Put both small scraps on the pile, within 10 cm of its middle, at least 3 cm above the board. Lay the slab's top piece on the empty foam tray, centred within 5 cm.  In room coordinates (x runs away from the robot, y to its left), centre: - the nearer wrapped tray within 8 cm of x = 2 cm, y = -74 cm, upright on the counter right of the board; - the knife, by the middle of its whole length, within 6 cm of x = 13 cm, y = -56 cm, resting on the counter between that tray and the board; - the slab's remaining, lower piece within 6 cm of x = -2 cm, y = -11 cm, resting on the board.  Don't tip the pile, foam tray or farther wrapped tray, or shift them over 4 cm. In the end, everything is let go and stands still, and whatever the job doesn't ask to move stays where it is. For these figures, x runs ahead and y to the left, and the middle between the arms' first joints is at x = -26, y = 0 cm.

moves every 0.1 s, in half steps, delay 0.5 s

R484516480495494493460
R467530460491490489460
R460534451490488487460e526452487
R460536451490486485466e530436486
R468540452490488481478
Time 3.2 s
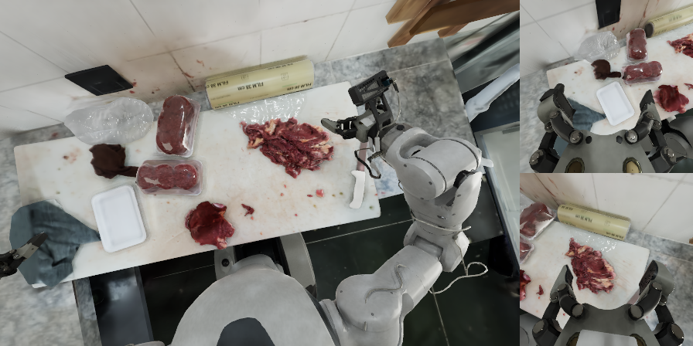C586 R549632302458560568586502552121e614644213 L366621231510555583599502487121e377639124

R464538451490488483491
R460534451490486485500e503466512
R459532453490486485500e498476520
R465532453490488485500
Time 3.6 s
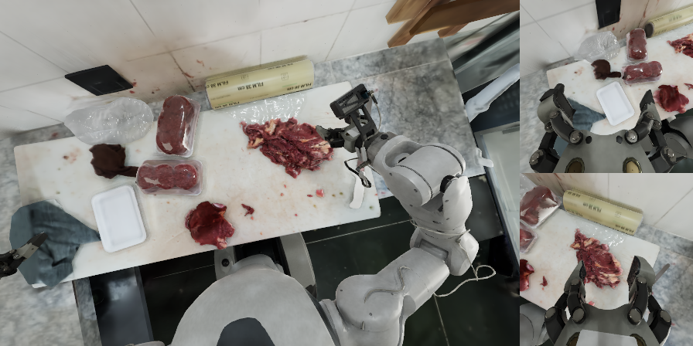C586 R542637294457566561582500558071e616640212 L366621231510555583599502487121e377639124

R457530453492486487500
R454530450492486487500
R452532450490486487500e482484536
R453532452490486487500
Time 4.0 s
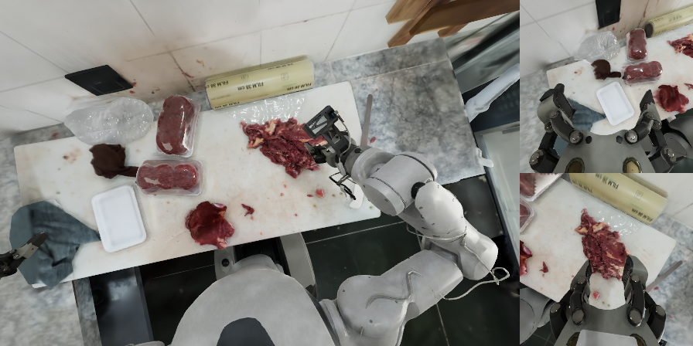C586 R534646284460576551576496565056e617633214 L366621231510555583599502487121e377639124

R459530453492486487500
R458530451492484487500
R458532451492486485500
R459532453490486485500
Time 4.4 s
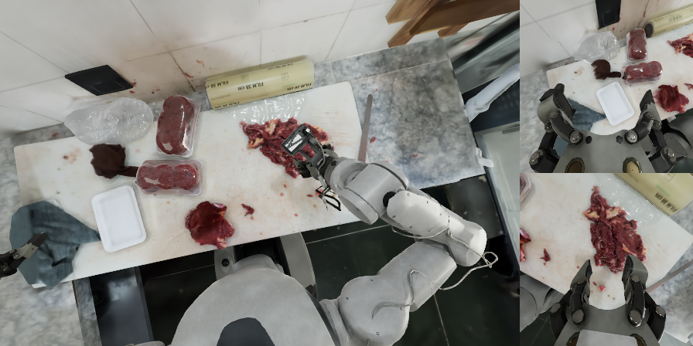C586 R527654274465584541569493572056e614634220 L366621231510555583599502487121e377639124

R457530453490484485500
R457530453492486487500
R457532453492486487500
R460534451490484485500
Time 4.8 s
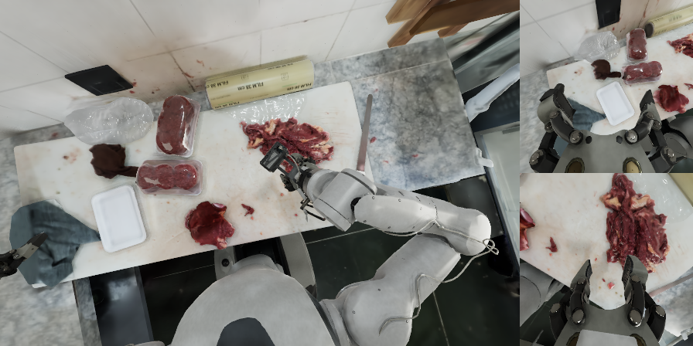C586 R519661264470590532562493578056e610628228 L366621231510555583599502487121e377639124

R459534453490486485500
R457534453490486485500
R458536451490486485500
R459536453486482482500
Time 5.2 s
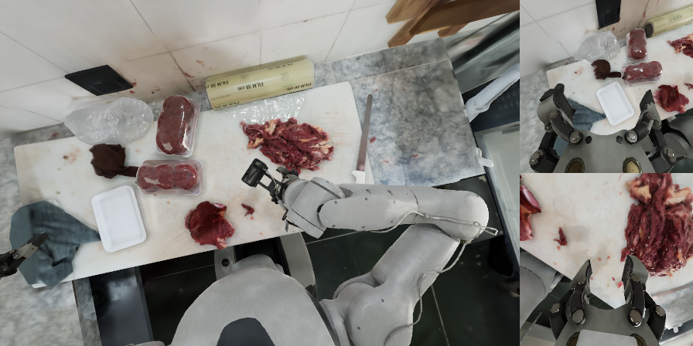C586 R511668254477595522553493584056e601622238 L366621231510555583599502487121e377639124

R461534453484480480500
R475520475492488487500
R481518477495490491500
R481522476493492491500e454472513
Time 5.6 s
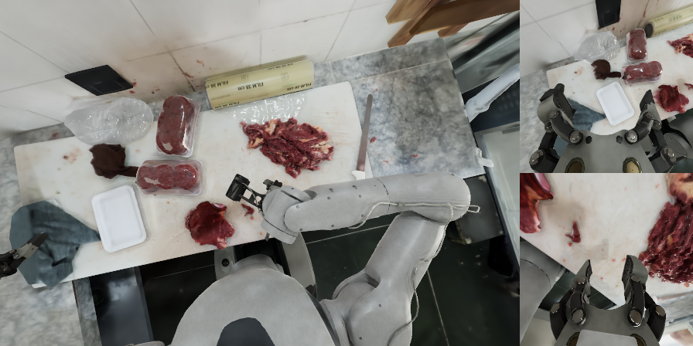C586 R503675244486598513545495589056e589618247 L366621231510555583599502487121e377639124

R481522474493492491500e452464510
R485518490500496496500
R489518491
R491518489e480482502
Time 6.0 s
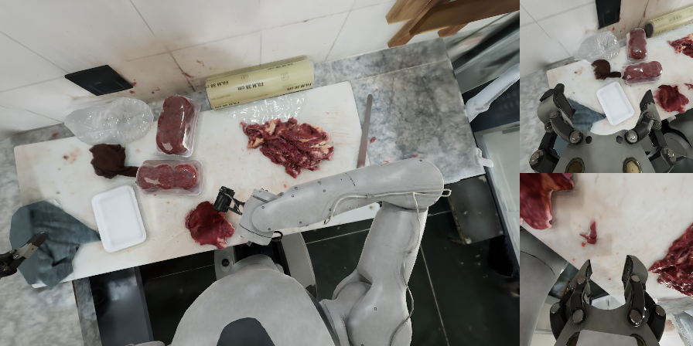C586 R496681237495600503535498594056e575616252 L366621231510555583599502487121e377639124

R493514489e480472502
R496510498
R496508498
R495510495e484476500
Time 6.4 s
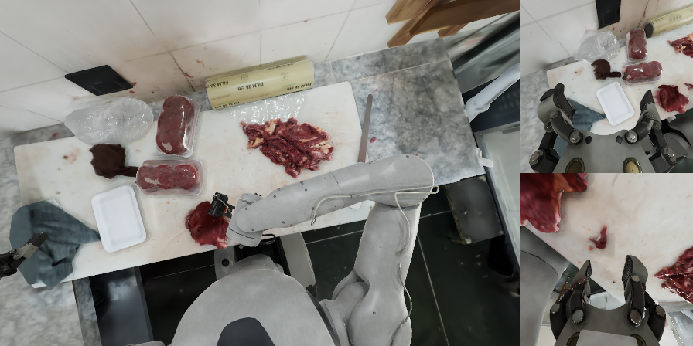C586 R493685233499600500532500595056e568612254 L366621231510555583599502487121e377639124

R495510495e482470500
R498508500
R498504500
hold
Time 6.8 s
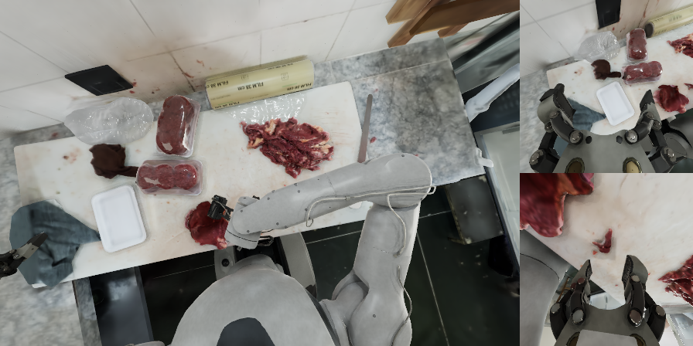C586 R492687231499600500532500595056e565609254 L366621231510555583599502487121e377639124

hold
hold
R500506500
R500510498
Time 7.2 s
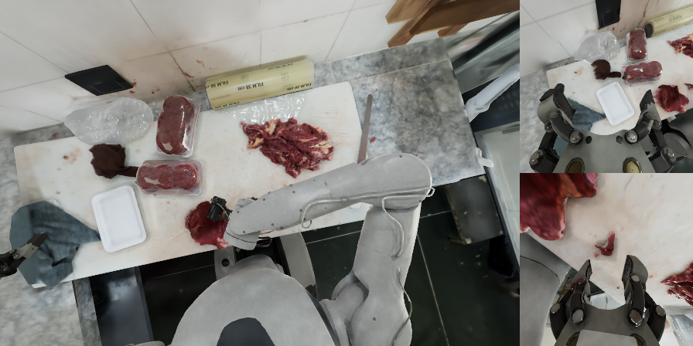C586 R491689230499600500532500595056e563606254 L366621231510555583599502487121e377639124

R502512496
R502512496500500498500e488486499
R503512494e486482498
R502508500
R502510500
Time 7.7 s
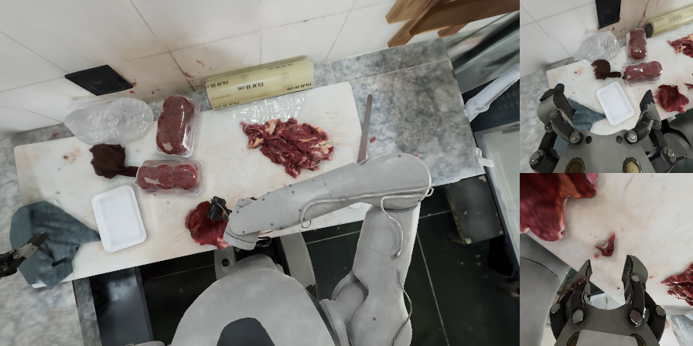C586 R491690230499600500532500595056e563606254 L366621231510555583599502487121e377639124

R500512500
R500512498
R500512500
R500510500
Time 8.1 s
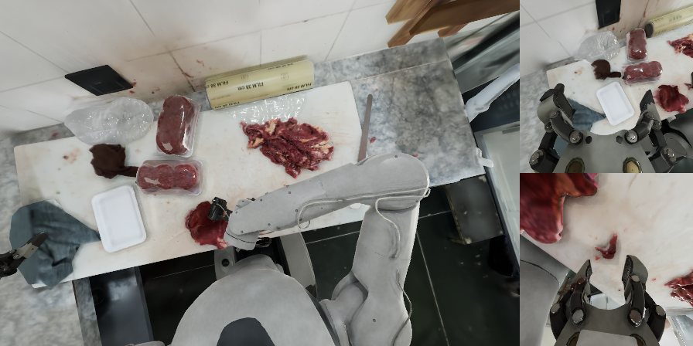C586 R491692229500600500532500595056e561605254 L366621231510555583599502487121e377639124

R500508500e494494499
R500508500e492492499
R500506502
R500506500
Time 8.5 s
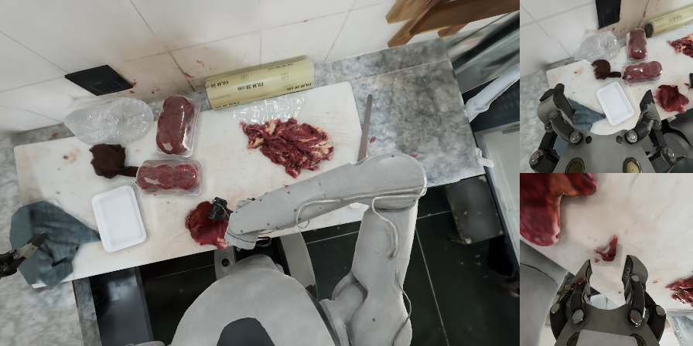C586 R491694229500600500532500595056e561605254 L366621231510555583599502487121e377639124

R500508500
R500508500
R500508498
R500508498
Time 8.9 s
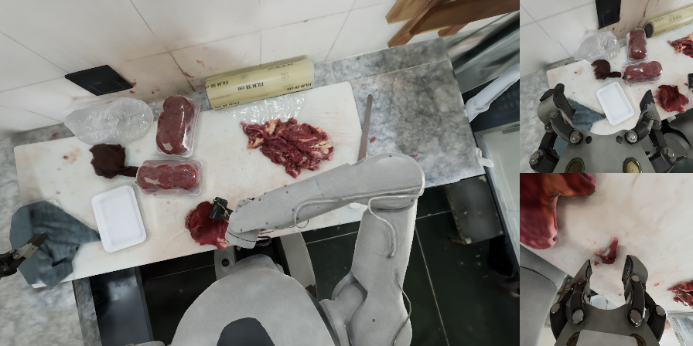C586 R491696229500600500532500595056e560605254 L366621231510555583599502487121e377639124

R500500500
hold
R500498500
hold
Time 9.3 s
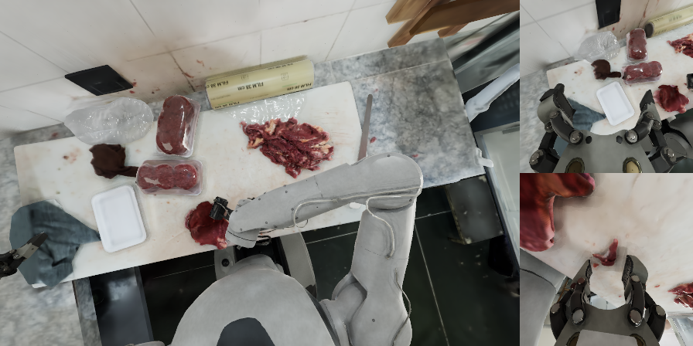C586 R491697229500600500532500595056e560605254 L366621231510555583599502487121e377639124

hold
R500498500500500500460
R500498500500500500460
R500498500500500500460
R502500500500500500475
R500500500500500500481
R500500500500500500481
R500500500500500500481
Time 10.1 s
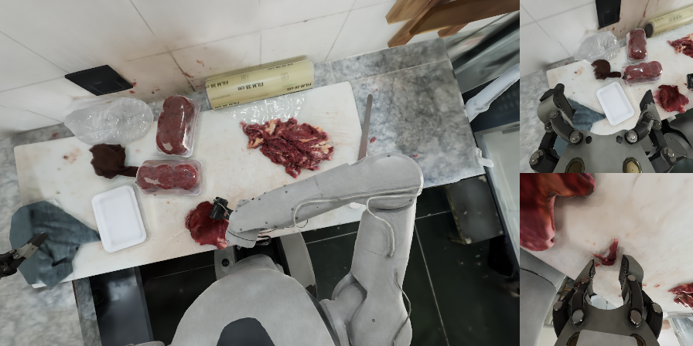C586 R491697229500600500532500595034e560605254 L366621231510555583599502487121e377639124

R500488500
R500478500
R498454500
R498436500
R496456503
R498484504
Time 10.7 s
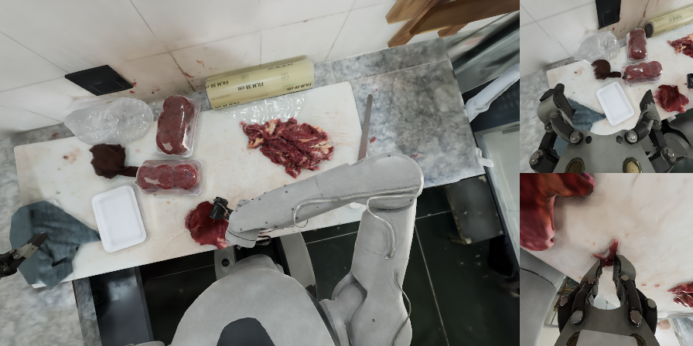C586 R492696229500600500532500595019e560605254 L366621231510555583599502487121e377639124

hold
hold
hold
R509476509
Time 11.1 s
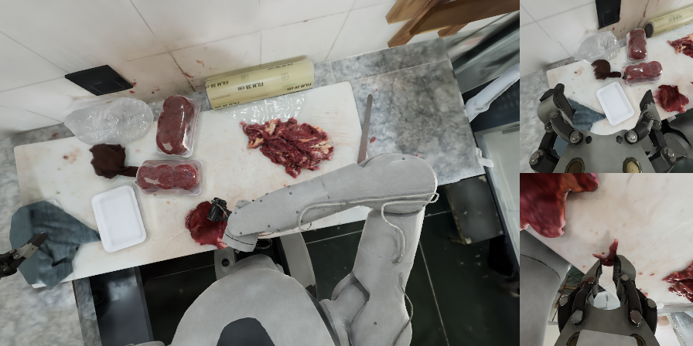C586 R492688229500600500532500595019e561601253 L366621231510555583599502487121e377639124

R518452520
R525452539
R534464551
R542478555e557470477
R545484558e554472474
R547486562
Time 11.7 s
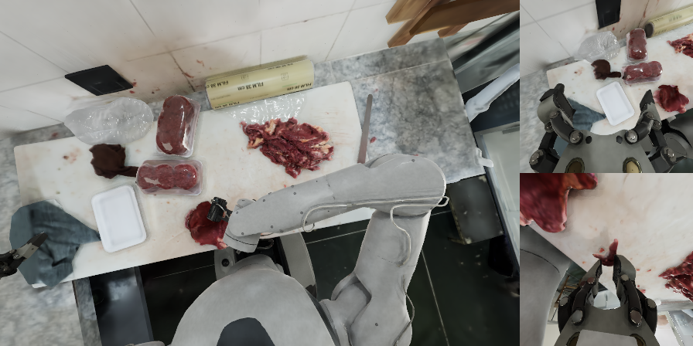C586 R493684230501600500531500595019e564598252 L366621231510555583599502487121e377639124

R545488560
R545490558
R545488558e541486475
R545488558e535482474
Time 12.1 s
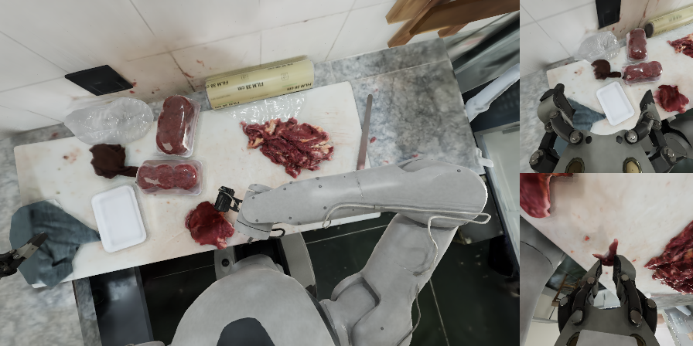C586 R500677239500600499530501595019e574594248 L366621231510555583599502487121e377639124

R547488560
R547490560
R545490558
R545490558e523490481
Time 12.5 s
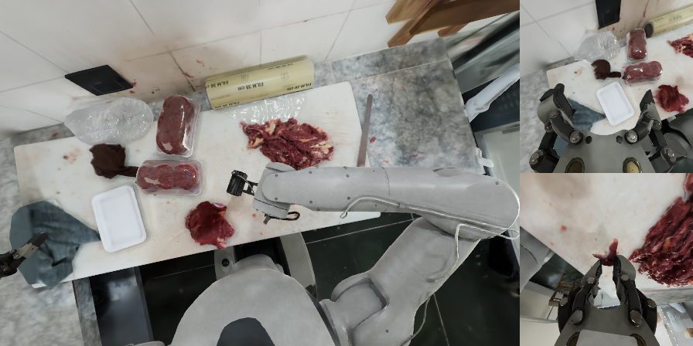C586 R509675250500600500530500595019e584592244 L366621231510555583599502487121e377639124

R547490558e519486480
R547488558
R545488558
R528494536
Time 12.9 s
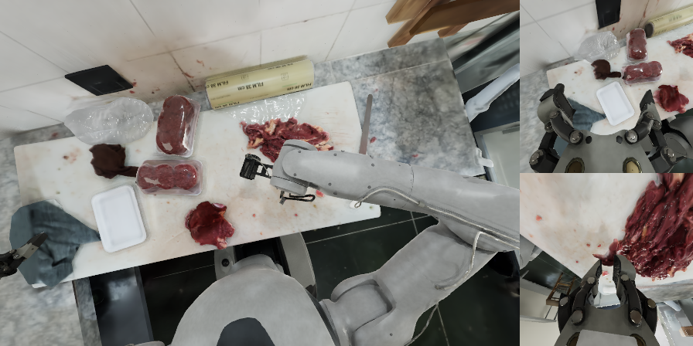C586 R518673261500600500531500595019e591591240 L366621231510555583599502487121e377639124

R524498531e501482490
R528498532e497478490
R530494536
R517496522
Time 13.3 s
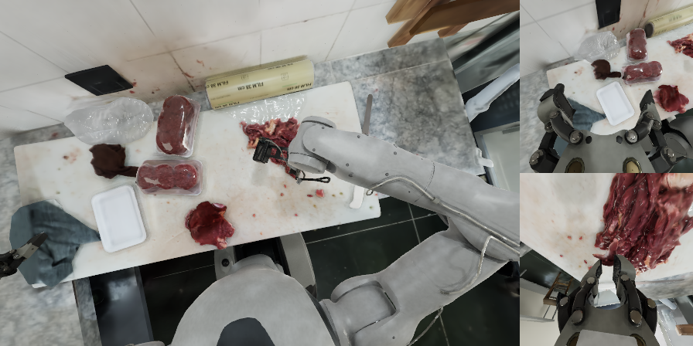C586 R527670272500600500531500595019e594590237 L366621231510555583599502487121e377639124

R516504518
R516508518e492484497
R514510516e488480497
R512504516
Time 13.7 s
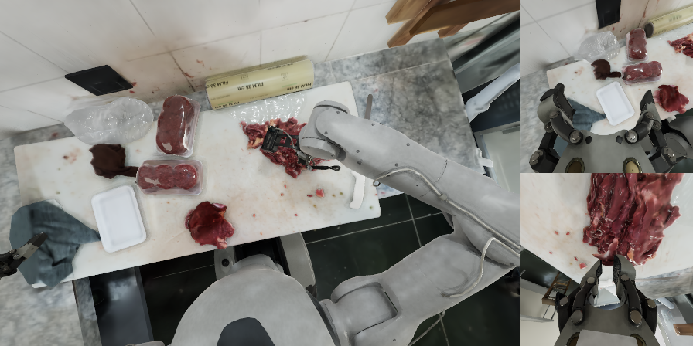C586 R533670279500600500531500595019e595588236 L366621231510555583599502487121e377639124

R508504513
R509504511
R509506509e492486497
R509506509e490484497
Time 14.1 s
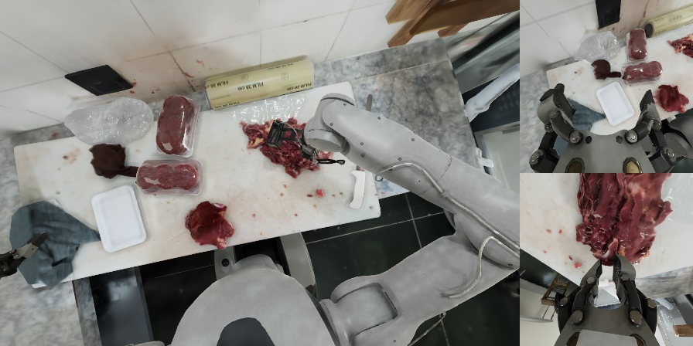C586 R536670282499600500532500595019e595587235 L366621231510555583599502487121e377639124

R509502509
R503502506500500500520
R502502502500500500520
R502502502500502500516
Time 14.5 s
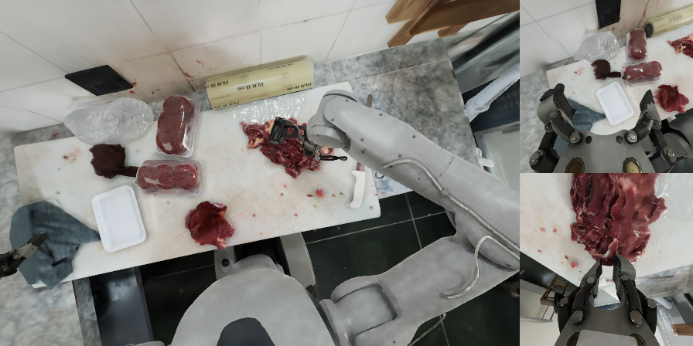C586 R537671284499600500532500595019e594586235 L366621231510555583599502487121e377639124

hold
hold
hold
hold
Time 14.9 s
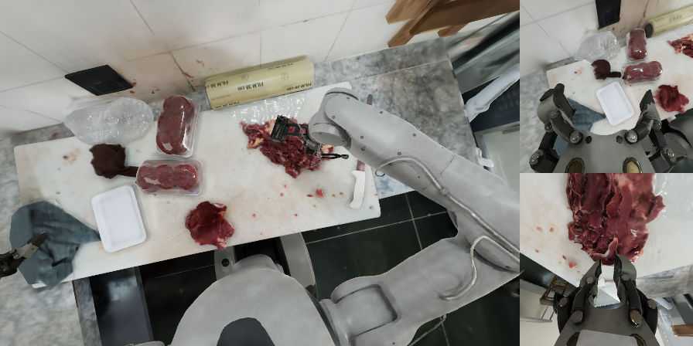C586 R538671286499600500532500595028e593584235 L366621231510555583599502487121e377639124

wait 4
R506486481
R513472461
R517476446500496502518
R522490438502496502518
R524500434502496500511e542498455
R522504434e538500456
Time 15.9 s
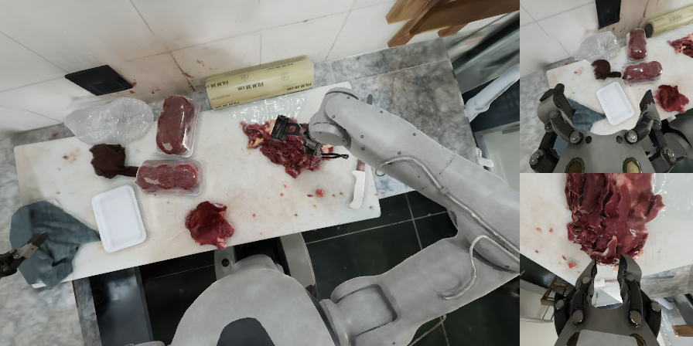C586 R539671285500600500532500595037e593584234 L366621231510555583599502487121e377639124

R522504436
R520504436500496502500
R520508436
R520512436e538522454
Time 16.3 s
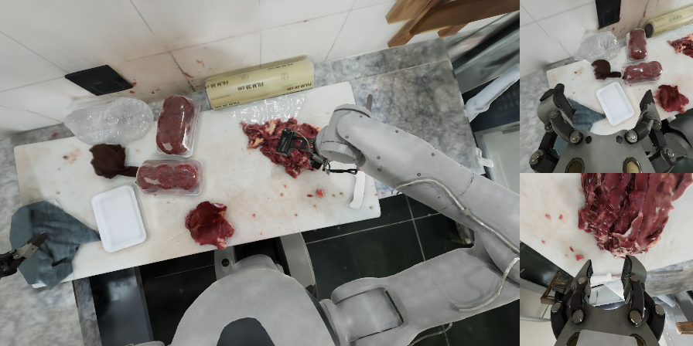C586 R542669274500600500531500595054e601584227 L366621231510555583599502487121e377639124

R517522440500496502500e531518457
R517530446
R506520466
R501524476
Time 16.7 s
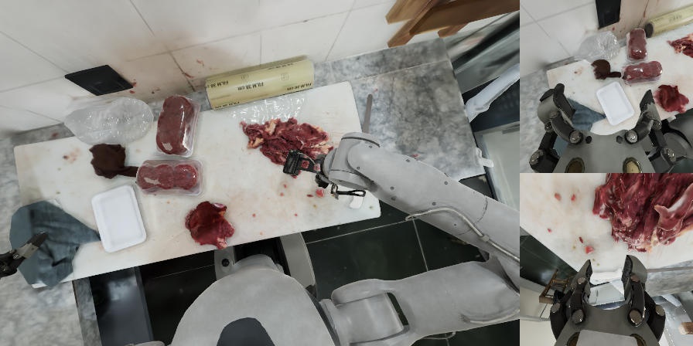C586 R547670261500600500529500596055e609586219 L366621231510555583599502487121e377639124

R506532481e499490490
R505536474e497482492
R508518487
R501516492
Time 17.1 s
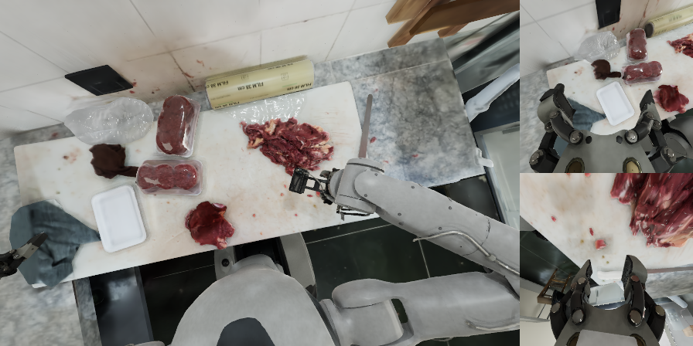C586 R551675250500600500528500596055e615591212 L366621231510555583599502487121e377639124

R500520498
R501520494e491488507
R501516494e491486507
R504514497
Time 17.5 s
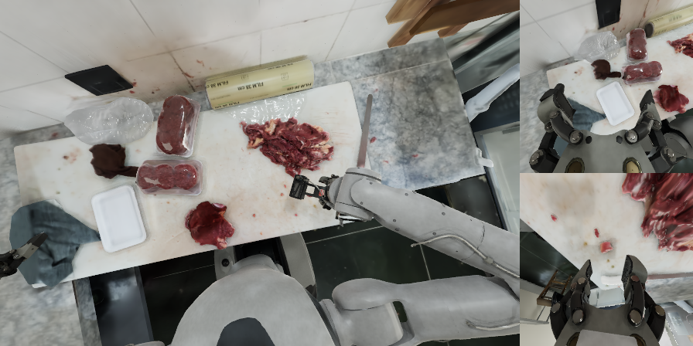C586 R552681247499600500528500596055e616591210 L366621231510555583599502487121e377639124

R500514496
R500512496
R500512496
R498510496
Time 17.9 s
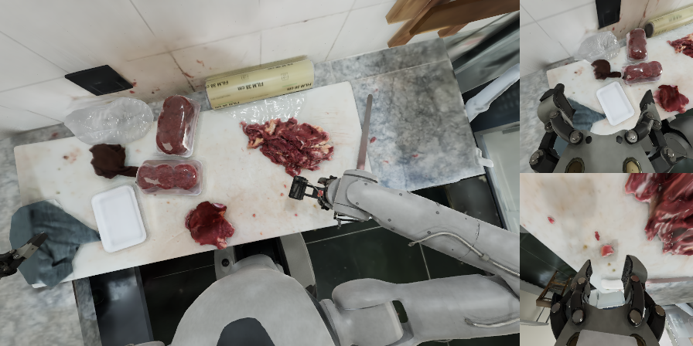C586 R552684246499600500528500596055e615590211 L366621231510555583599502487121e377639124

R498506496
hold
hold
hold
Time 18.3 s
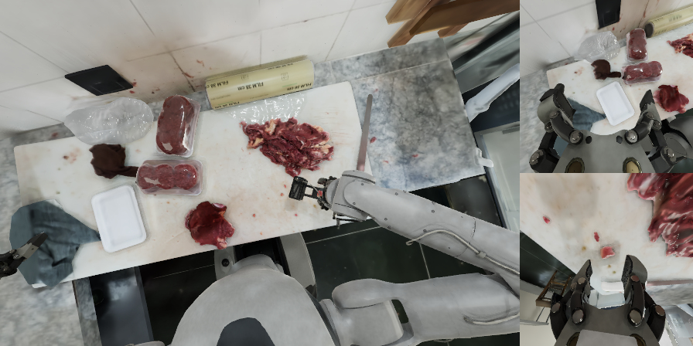C586 R552687246499600500528500596055e615590212 L366621231510555583599502487121e377639124

R500518498
R504538497
R505536493
R503526494
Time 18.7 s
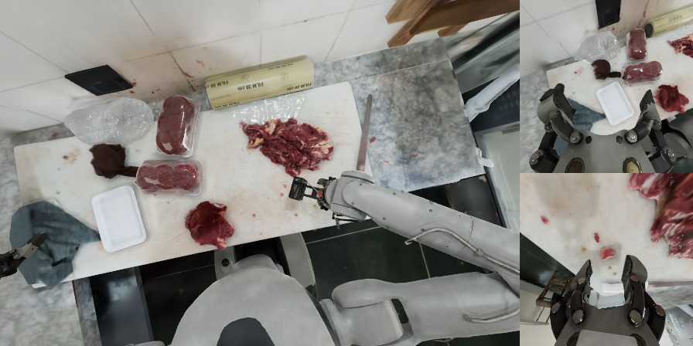C586 R553688246500600500528500596055e615590213 L366621231510555583599502487121e377639124

R500514500500500500460
R500504500500500500460
R500500502500500500460
R500500502500500500472
R500500502500500500472
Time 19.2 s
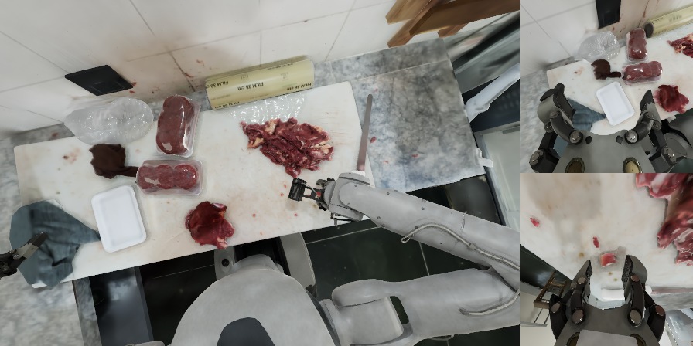C586 R553693245499600500527500596055e614592214 L366621231510555583599502487121e377639124

R500498502500500500472
R500488502
R500478502
R500454502
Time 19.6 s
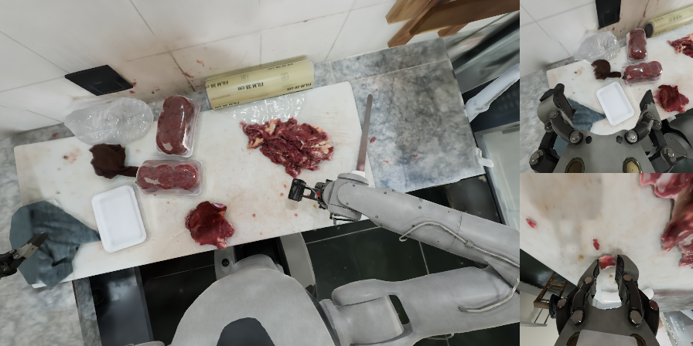C586 R553695245500600500527500596029e614592215 L366621231510555583599502487121e377639124

R500436498
R498456504
R500486504
hold
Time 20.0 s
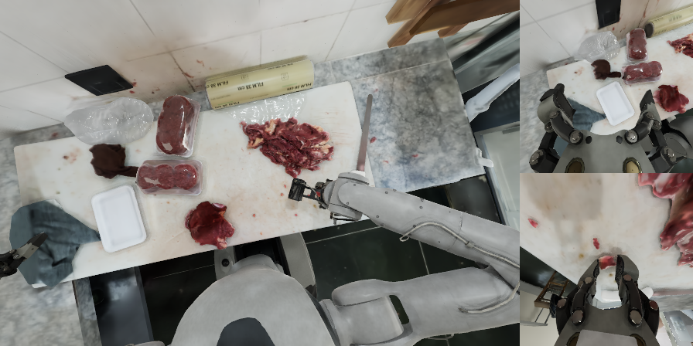C586 R553693245500600500527500596029e614592214 L366621231510555583599502487121e377639124

hold
hold
hold
R498474504
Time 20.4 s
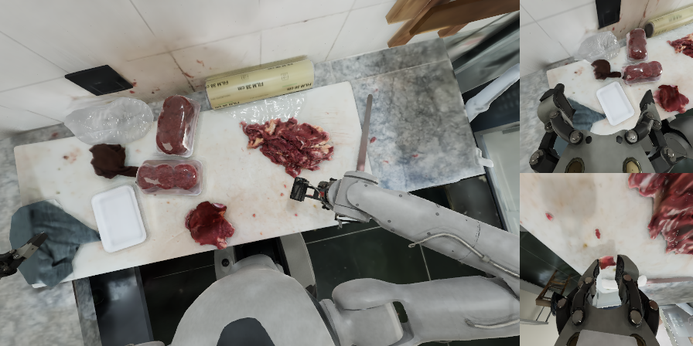C586 R553685245499600500527500596029e615590210 L366621231510555583599502487121e377639124

R495448507
R486440531
R479446544
R474462551e456448529
R471474553e449448536
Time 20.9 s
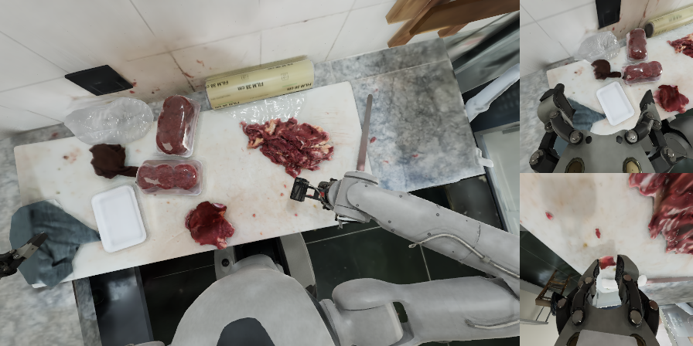C586 R553684245499600499527501596029e615589210 L366621231510555583599502487121e377639124

R471482555
R467486556
R467490556
R467494556
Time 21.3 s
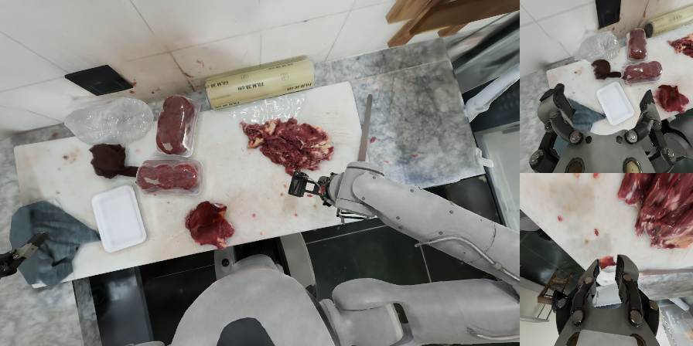C586 R549673250499600500527501596029e612584211 L366621231510555583599502487121e377639124

R465494558
R463494558
R463492556
R463492556e459508541
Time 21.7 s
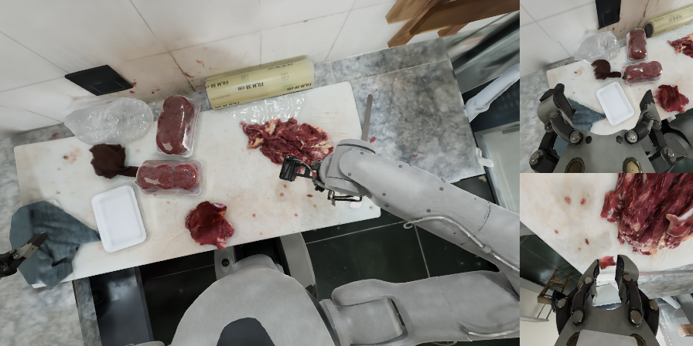C586 R543669261499600500527500596029e602576219 L366621231510555583599502487121e377639124

R463494558e459512541
R463498556
R478500534
R480504528
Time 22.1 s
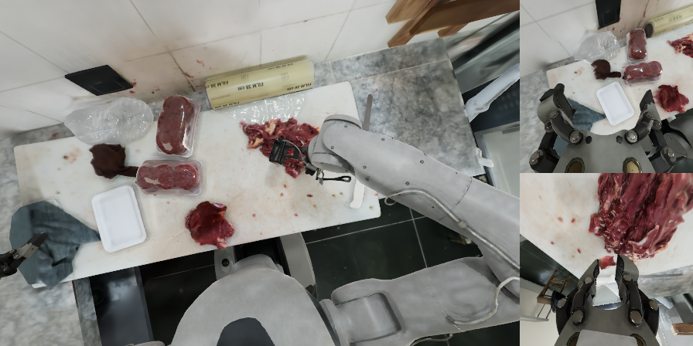C586 R536668272499600500527500596029e592574227 L366621231510555583599502487121e377639124

R478504532
R476504533
R483504520
R488510513
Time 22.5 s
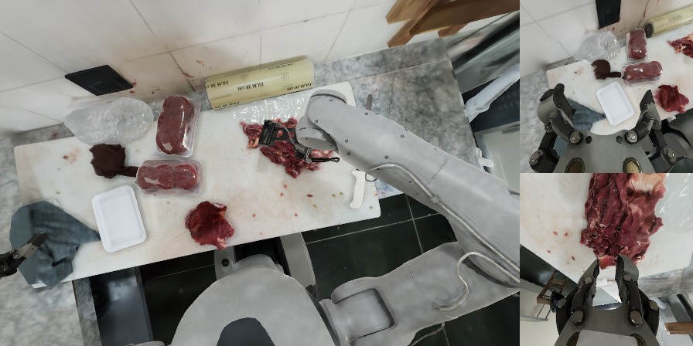C586 R530667283499600500527500596029e584575234 L366621231510555583599502487121e377639124

R491516511
R493516509
R493512507
R493510507
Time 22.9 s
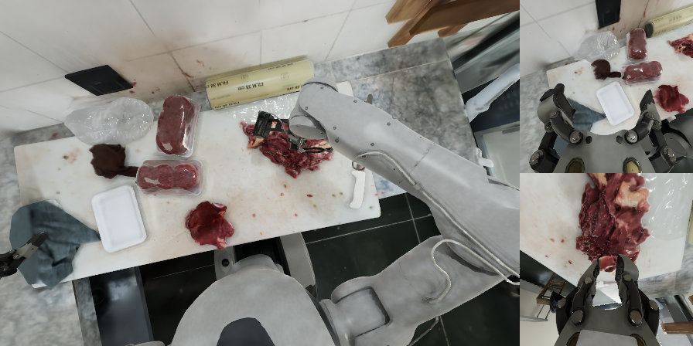C586 R526667289500600500527500596029e579576238 L366621231510555583599502487121e377639124

R493510507
R493510507
R493510507
R495506505
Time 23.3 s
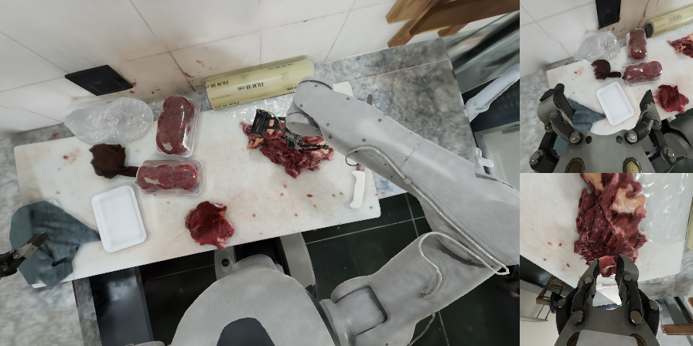C586 R525670290500600500527500596029e577578240 L366621231510555583599502487121e377639124

R496502502500500500520
R498500502500500500520
R498500502500500500516
hold
